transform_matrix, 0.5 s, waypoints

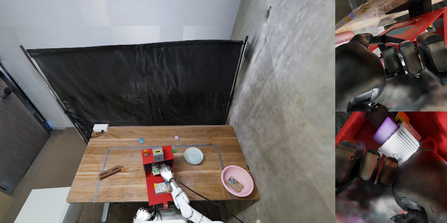R 481 2 139, 62 31 -72, -72 -15 -68, 65, tips -3 -121 247, -4 -200 248, 13 -140 144, 30 -147 140, 45 -146 122. L 223 47 73, 53 -66 -53, 72 3 69, 13, tips -36 147 235, -37 168 234, -17 145 148, 0 151 137, 18 158 128. Camera -85 -9 1340, 71 -4 -71, -5 -100 1
right matrix: 0.315 -0.721 0.617 0.481 -0.940 -0.149 0.306 0.002 -0.128 -0.677 -0.725 0.139; gripper: 0.065; thumb: -0.003 -0.121 0.247; index: -0.004 -0.200 0.248; middle: 0.013 -0.140 0.144; ring: 0.030 -0.147 0.140; little: 0.045 -0.146 0.122
left matrix: 0.442 0.722 0.532 0.223 0.747 0.032 -0.664 0.047 -0.496 0.691 -0.525 0.073; gripper: 0.013; thumb: -0.036 0.147 0.235; index: -0.037 0.168 0.234; middle: -0.017 0.145 0.148; ring: 0.000 0.151 0.137; little: 0.018 0.158 0.128

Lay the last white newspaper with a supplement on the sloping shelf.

right matrix: 0.315 -0.716 0.623 0.493 -0.940 -0.145 0.308 0.004 -0.130 -0.683 -0.719 0.144; gripper: 0.022; thumb: -0.003 -0.120 0.247
left matrix: 0.437 0.720 0.539 0.225 0.752 0.036 -0.658 0.048 -0.493 0.693 -0.526 0.073; gripper: 0.000
